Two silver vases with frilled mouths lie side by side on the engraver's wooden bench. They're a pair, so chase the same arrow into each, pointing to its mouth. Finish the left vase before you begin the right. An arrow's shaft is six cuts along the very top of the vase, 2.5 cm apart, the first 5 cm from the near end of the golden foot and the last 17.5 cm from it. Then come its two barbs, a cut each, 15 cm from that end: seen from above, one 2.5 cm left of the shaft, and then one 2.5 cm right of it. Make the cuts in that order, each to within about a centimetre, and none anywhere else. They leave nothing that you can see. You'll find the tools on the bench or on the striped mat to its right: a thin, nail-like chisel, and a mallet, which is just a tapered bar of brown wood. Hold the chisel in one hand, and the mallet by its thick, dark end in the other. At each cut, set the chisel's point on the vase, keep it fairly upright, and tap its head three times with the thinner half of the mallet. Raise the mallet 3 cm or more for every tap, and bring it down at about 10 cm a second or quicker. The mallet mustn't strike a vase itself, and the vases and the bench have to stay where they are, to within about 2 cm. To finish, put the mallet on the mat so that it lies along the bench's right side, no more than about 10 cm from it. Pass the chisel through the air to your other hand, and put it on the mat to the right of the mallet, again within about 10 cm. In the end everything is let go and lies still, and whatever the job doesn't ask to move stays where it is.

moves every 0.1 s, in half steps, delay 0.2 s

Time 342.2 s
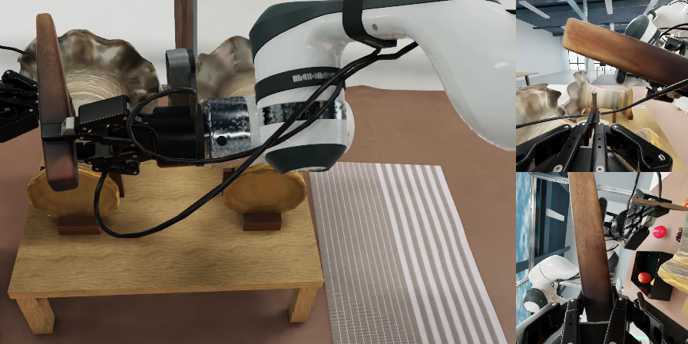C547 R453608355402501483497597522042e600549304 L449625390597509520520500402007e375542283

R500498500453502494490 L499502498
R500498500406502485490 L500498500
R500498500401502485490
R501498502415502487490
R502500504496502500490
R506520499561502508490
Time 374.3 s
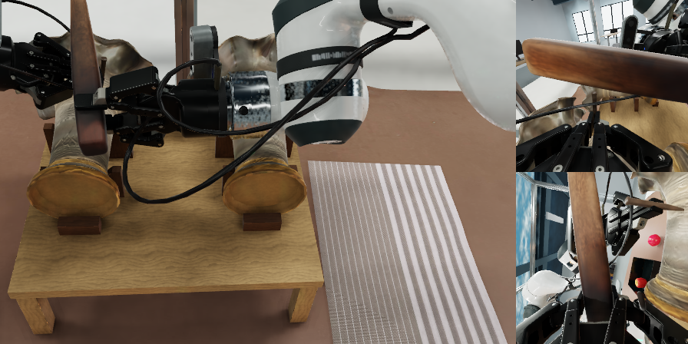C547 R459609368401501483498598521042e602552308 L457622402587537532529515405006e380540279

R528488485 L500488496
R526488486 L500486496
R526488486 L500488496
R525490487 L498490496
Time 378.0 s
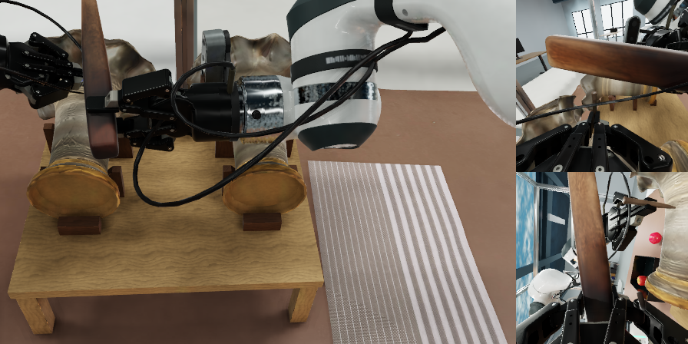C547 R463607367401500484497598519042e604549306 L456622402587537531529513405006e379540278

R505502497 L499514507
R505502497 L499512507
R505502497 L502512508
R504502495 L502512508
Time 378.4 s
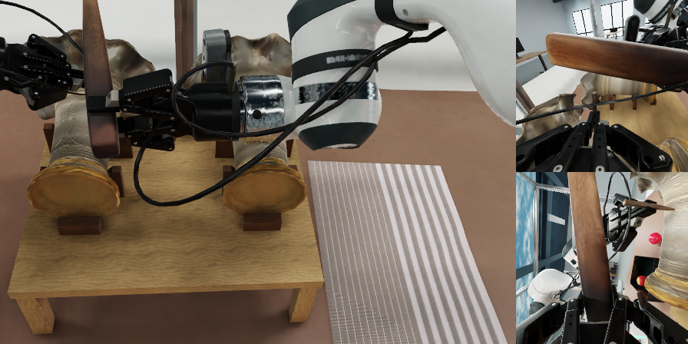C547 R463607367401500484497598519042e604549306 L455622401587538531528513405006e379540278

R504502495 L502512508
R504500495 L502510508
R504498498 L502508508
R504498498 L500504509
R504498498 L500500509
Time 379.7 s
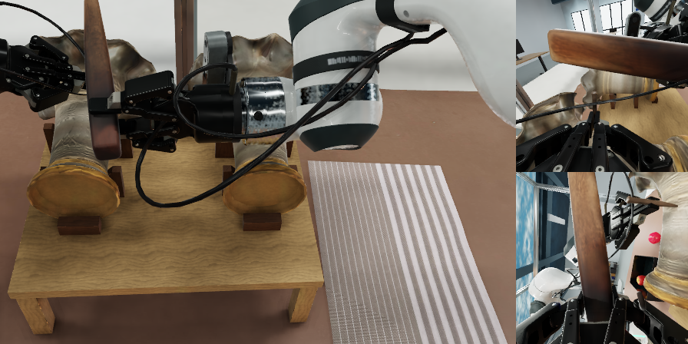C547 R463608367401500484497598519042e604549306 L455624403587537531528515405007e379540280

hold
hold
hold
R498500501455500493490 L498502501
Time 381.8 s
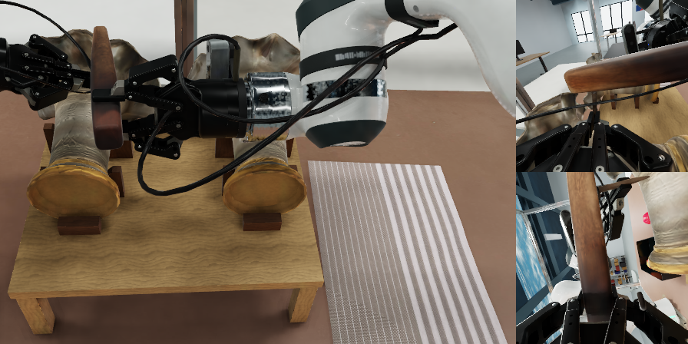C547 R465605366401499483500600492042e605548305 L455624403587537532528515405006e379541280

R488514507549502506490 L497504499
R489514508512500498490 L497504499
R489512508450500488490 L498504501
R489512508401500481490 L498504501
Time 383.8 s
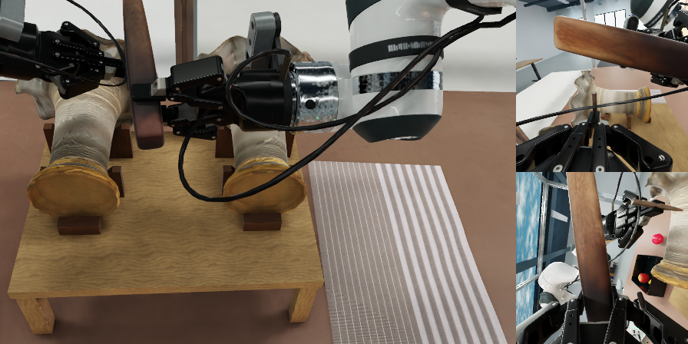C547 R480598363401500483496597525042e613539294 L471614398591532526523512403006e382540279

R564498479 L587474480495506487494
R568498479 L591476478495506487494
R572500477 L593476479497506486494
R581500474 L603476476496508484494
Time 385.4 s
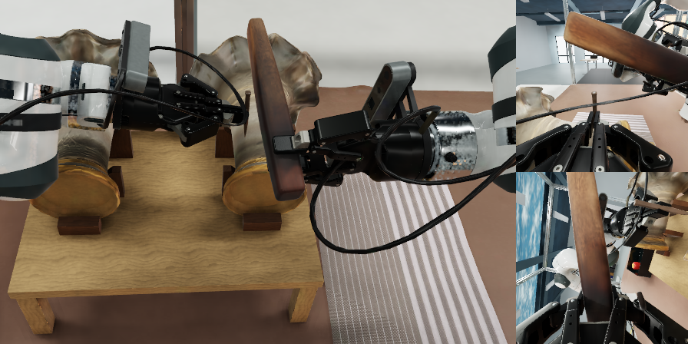C547 R519605352401500485496597524042e623531275 L513622387598517513513500401006e395552290

R522508495 L542478486501504490494
R517502498 L536474487502504492494
R514502497497496499490 L532474487502504492494
R512504498495496498490 L532474487502502492494
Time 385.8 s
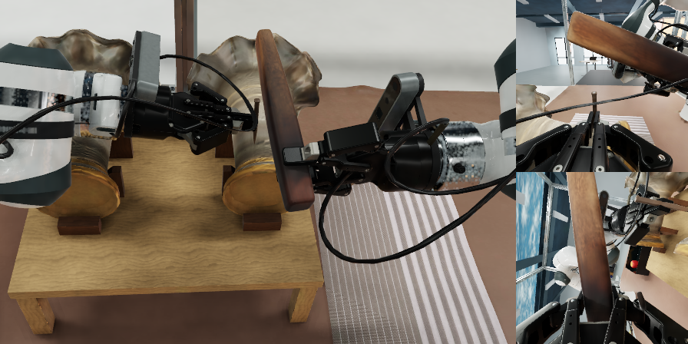C547 R522607351401500485496597524042e624531275 L516624387598515512512499401006e396555292

R512508498492496498490 L532478487502502492494
R511508499492496498490 L531478486502502492494
R507504501492496498490 L529474486502504492494
R504500503493496499490 L527470487502504492494
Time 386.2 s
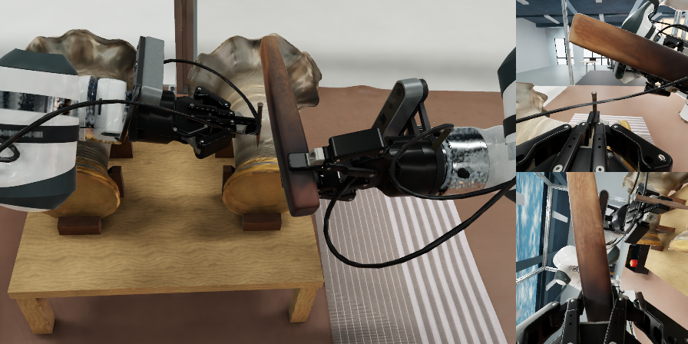C547 R523609350401500485497597523042e624531275 L517626386598515512512499401006e397556292

R502496504495496498490 L524468489503502494494
R503496505495496498490 L524468489503502494494
R501496506495496498490 L523468488502502495494
R501496506495496498490 L523468488502502495494
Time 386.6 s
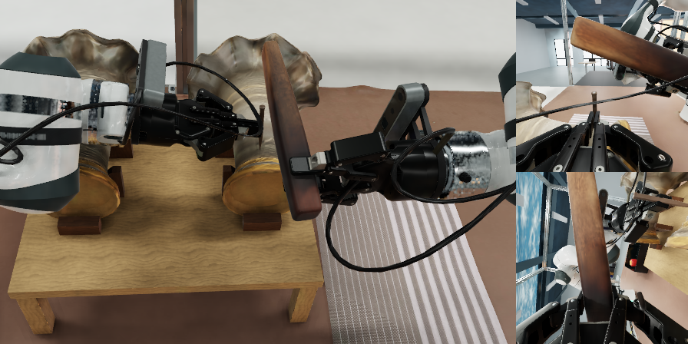C547 R524609349401500485497597522042e624531275 L517626386598514511511499401006e397556293

R501494506 L519470489
R497494506 L512478493
R495496507 L504486495
R494498506 L497494499
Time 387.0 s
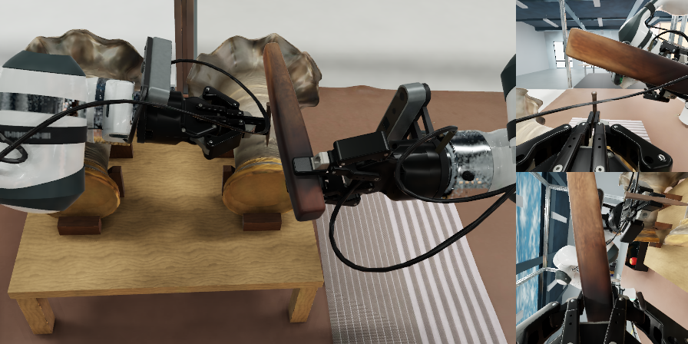C547 R525609349401500484497598520042e624531275 L521623385599512510510500401006e398556292

R493500504 L495498498
R495502503 L495498498
R496506502 L495498498
R496506502 L495498498
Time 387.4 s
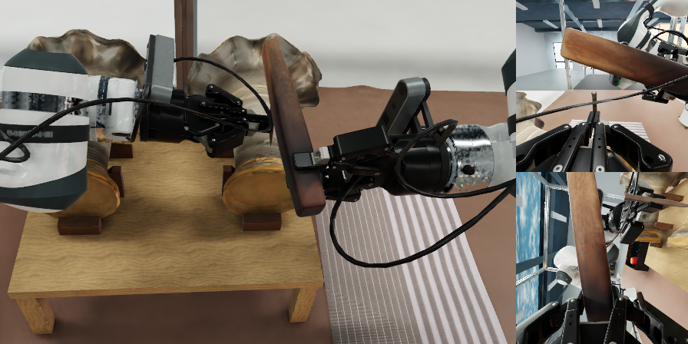C547 R524608350401500483497598520042e624531275 L521622385599511510510500401006e398556292

R499506503 L495498498
L495498498
L495498498
L495498498
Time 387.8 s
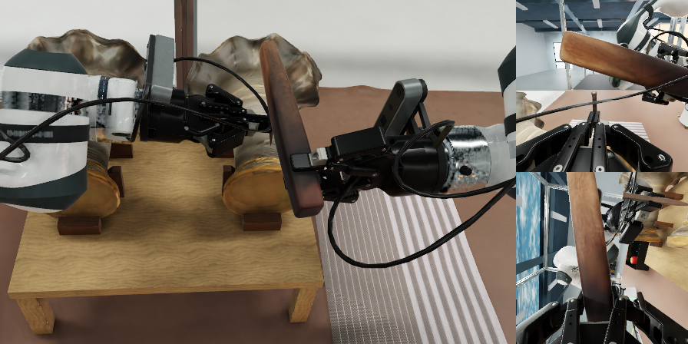C547 R524609350401500483497598519042e624531276 L521622385599511510510500401006e398556292

L495500498
L496502497
L496502497
L498502496
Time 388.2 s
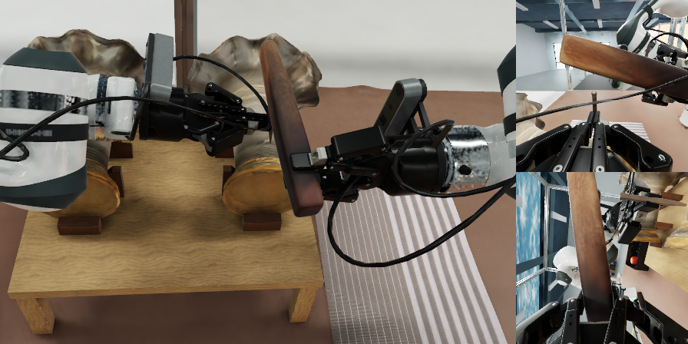C547 R524609350401500483497598519042e624531277 L521622385599511511511500401006e398556292

hold
hold
hold
hold
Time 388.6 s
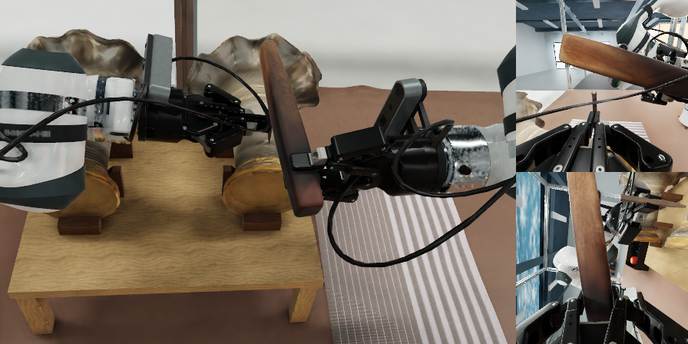C547 R524609350401500483497598519042e624531277 L520622385599511511511500401006e398556292

hold
R499500498 L498502501
L498506501
R496502497 L498506501
R496502497 L497508499
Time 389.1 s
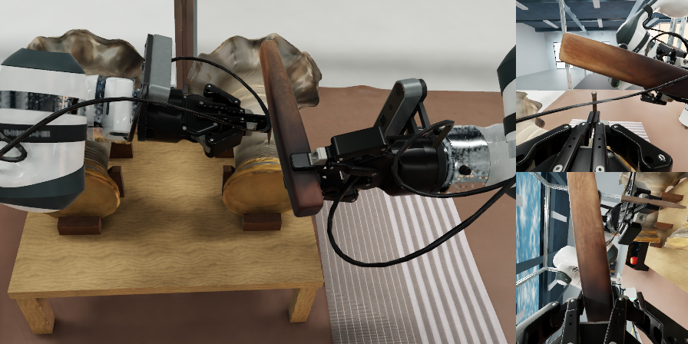C547 R524609350401500483497598520042e624531277 L520622385599512511511500401006e397556292

R496504497 L497512499
R495504498 L496514500
R496504500 L496512500
R496504500 L496514502
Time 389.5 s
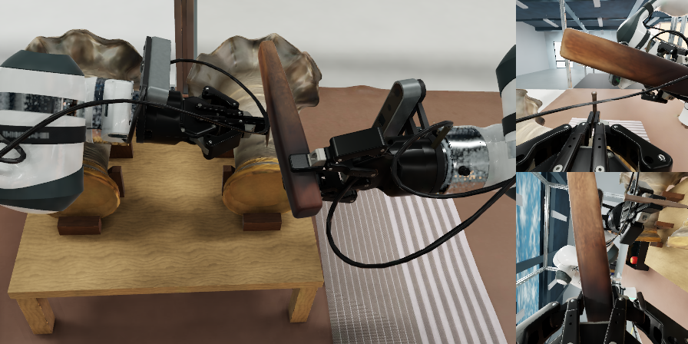C547 R523609350402500482497598520042e624531276 L519624385599512511511499401006e397556292

R496506500 L496516502
R496506502 L499514503
R496506502 L501512502
R496506502 L504508503
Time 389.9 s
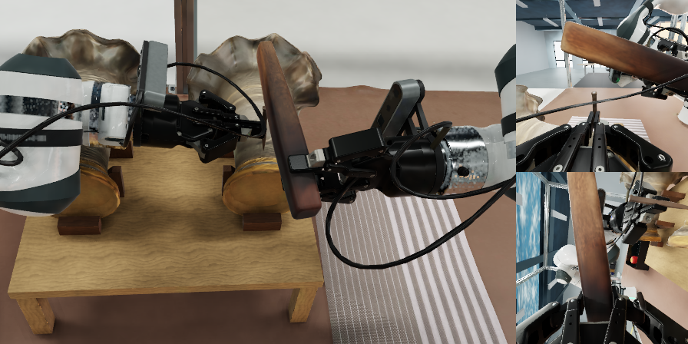C547 R523609349402500482496598520042e624531276 L518625384599512510511499401006e397556292

R496506502 L505506504
R496504502 L505504504
R498504501 L505504504
L505504504
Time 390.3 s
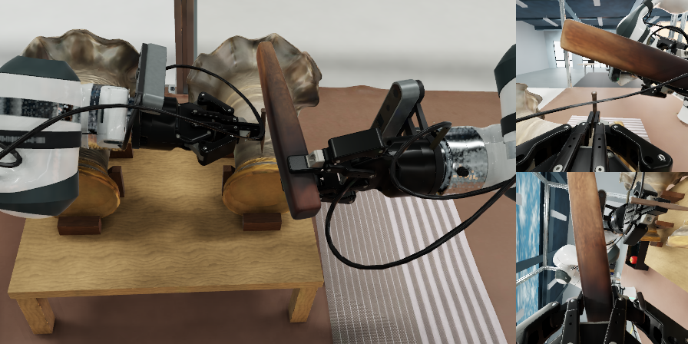C547 R523609349402501482497598520042e624531276 L518626384599512510511499401006e397556292

L505506504
L505506504
L503506505
L503502505
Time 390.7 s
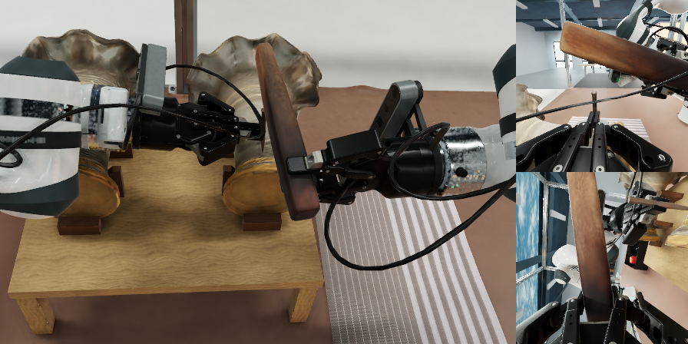C547 R523610349402501482497598520042e624531277 L518626384599512510511500401006e397556292

L503500505
R499496503 L503500505
R499496503 L505500504
R501496502 L505500504
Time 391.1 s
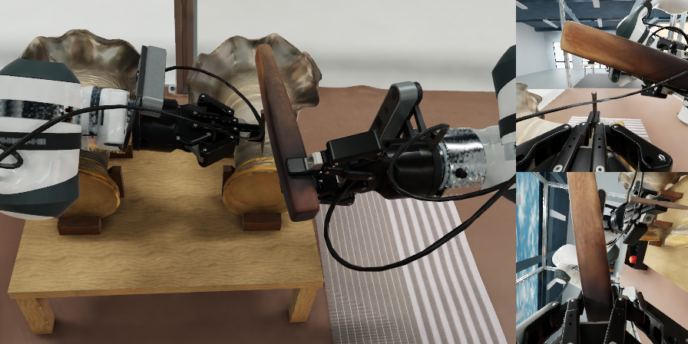C547 R523610349402501482497598520042e624531277 L518626384599511510510500401006e397556293

hold
hold
hold
hold
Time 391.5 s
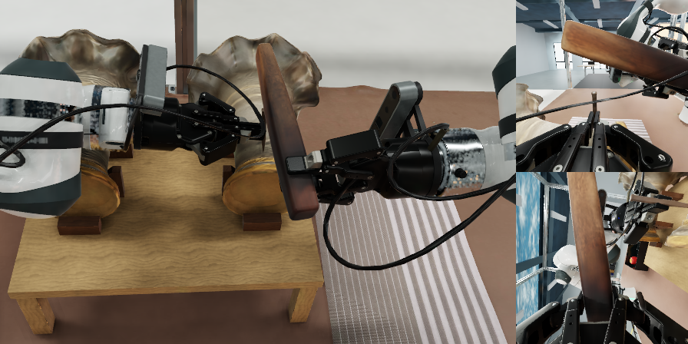C547 R523610350401500483497598520042e624531277 L519626385599511510511500401006e397557293

hold
R500498500452500492490 L499500498
R500498500410500485490 L496500502
R500498500413500486490
R500498500430500488490
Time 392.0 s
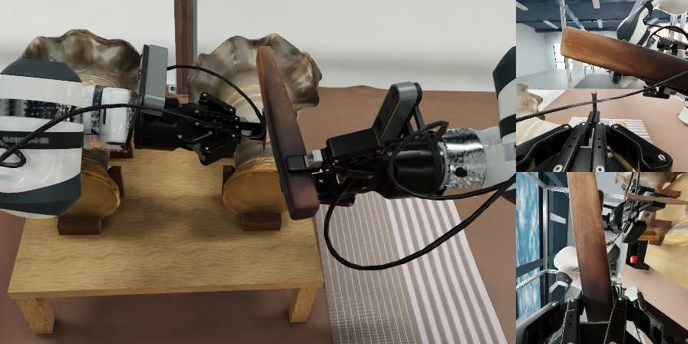C547 R523610350401500483500600503042e624531277 L519626385599511510510500401006e397557293

R500498500445500491490
R501508497504498498490
R502520495556498503490
R502524492564498504490
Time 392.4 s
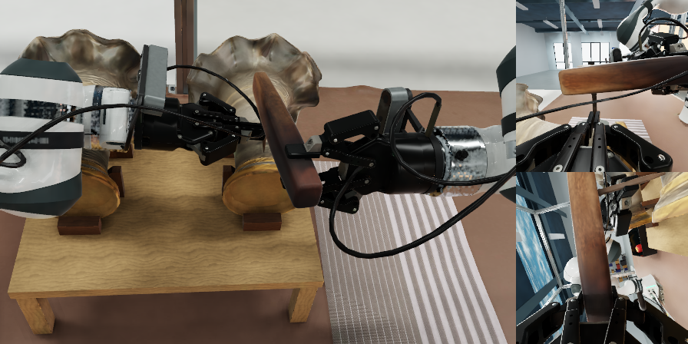C547 R523607350401498484500599485042e624531276 L519626385599511510511500401007e397557293

R501516493567498507490
R500512496567498507490
R500508496539496501490
R500508496508496498490
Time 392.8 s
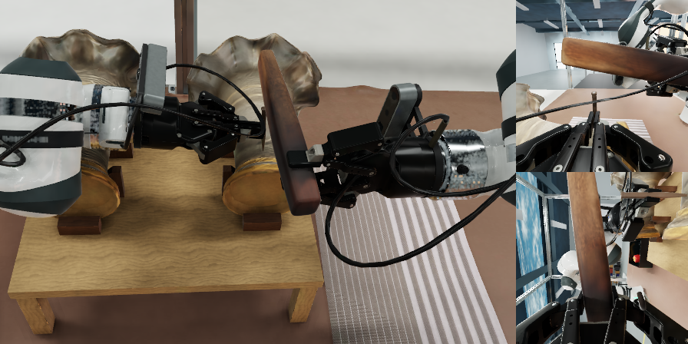C547 R523609350401498485496599517042e624531276 L518626386599511511511500401006e397557293

R500506496448496487490
R500506496405496481490
R498506496411496482490
R498506496431496485490
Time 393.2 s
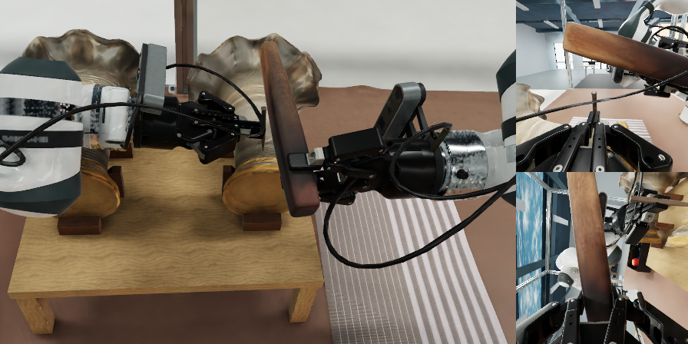C547 R523609350401499485498600504042e624531276 L518626386599511511511500401006e397557293

R498506496446496488490
R500510496507496496490
R501520493558498502490
R501522493564496504490
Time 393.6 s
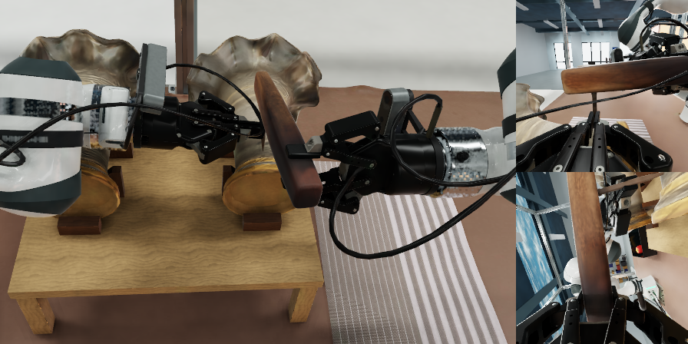C547 R523607351401497485500598481042e624531276 L518626386599511511511500401006e397557293

R500516491566496505490
R498510492565496506490
R498510492537494501490
R498510492507494496490
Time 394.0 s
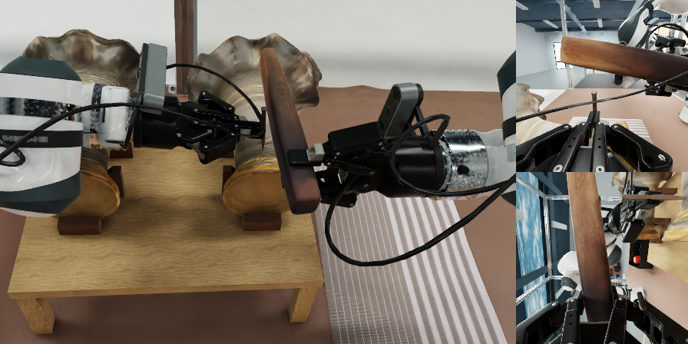C547 R523608351401498486496598517042e624531276 L518626386599511511511500401006e397557293

R498508492448494487490
R498508492405494481490
R498508492413494481490
R498508492432494484490
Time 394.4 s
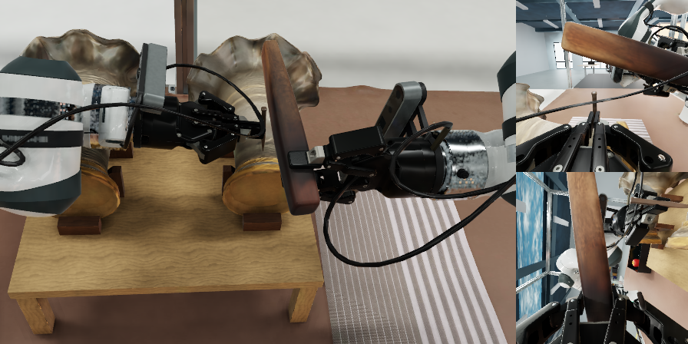C547 R523608351401498486498600504042e624531276 L518626386599511511511500401006e397557293

R498508492448494487490
R498510492509494495490
R500520491558496502490
R499522489564496504490
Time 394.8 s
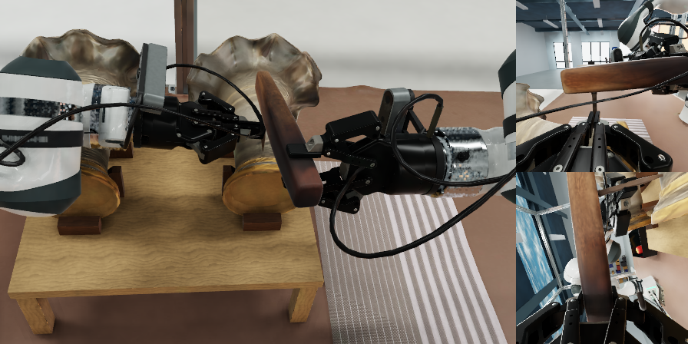C547 R523607351401497485500598481042e624531276 L518626386599511510511500401006e397557293

R499512489559496504490 L501470497
R498502492552494504490 L501442497
R498500492539494501490 L500440500
R492500515524494498490 L504448520502496499494
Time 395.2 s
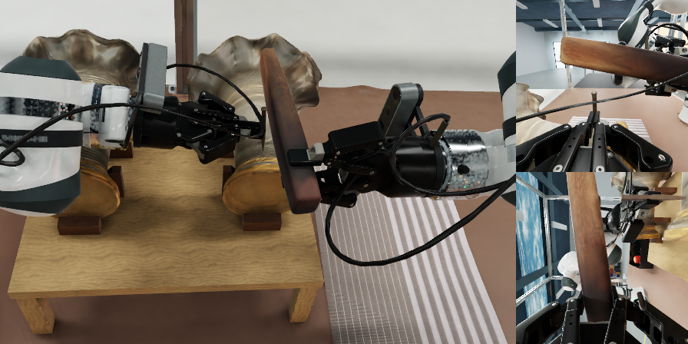C547 R523608351401498486496599514042e624531276 L518625385599512510510499400006e397556293

R489500531512494498490 L509468538501492502494
R487500539507494496490 L512484543501492502494
R489506534500494496490 L514504534500494500494
R492514523494492494490 L515518524
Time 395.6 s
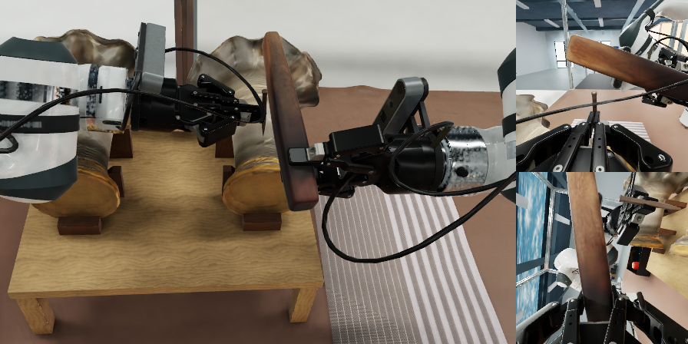C547 R522607353401498486495597524042e624532277 L518619388598513512512500401006e396555292

R495518512490492494490 L517528518
R497514506492492493490 L517522518
R497510506492492493490 L517512518
R497504504494492494490 L517502518504498495494
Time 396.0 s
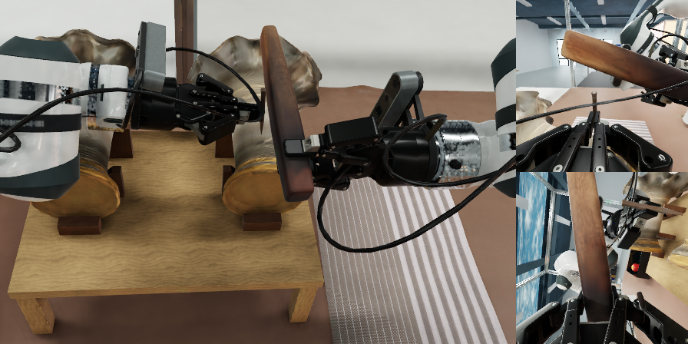C547 R522608355401498486495597522042e623532279 L517622389598514513513498401006e397555292

R497502504494492494490 L516496516504498495494
R497502504494492494490 L513500516504498495494
R497504504497492495490 L512506514504498495494
R496504502498494496490 L509512513505498497494
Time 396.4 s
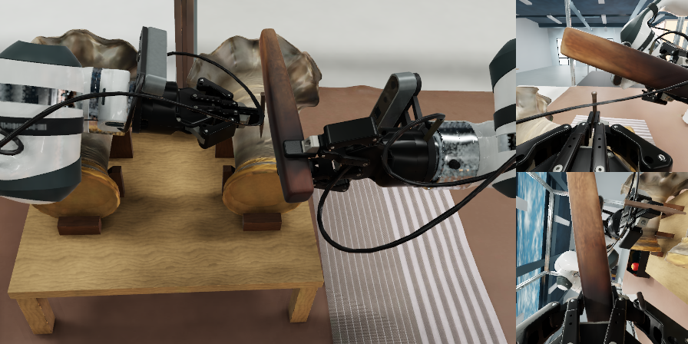C547 R522608355401498485495598520042e623532280 L518623389598514513513498401006e397556293

R496506502 L507516512505498497494
R497504499 L504516511505498497494
L504514511504498495494
L504508511506498494494
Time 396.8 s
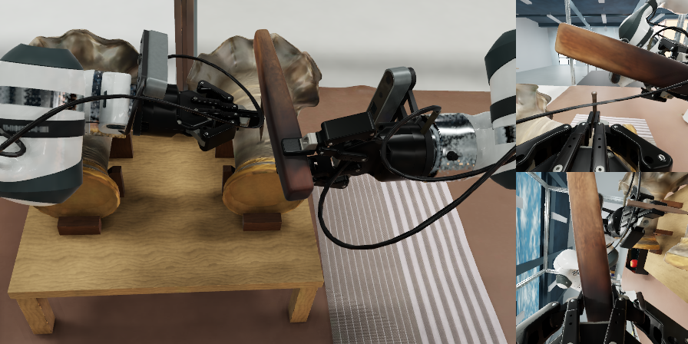C547 R521609356401500483497598519042e623533282 L518625389598515513513498401006e397557293

R503498496 L505502513506498494494
R503496496 L505502513506498494494
R503496496 L505502513504498495494
R503496496 L505502513504498495494
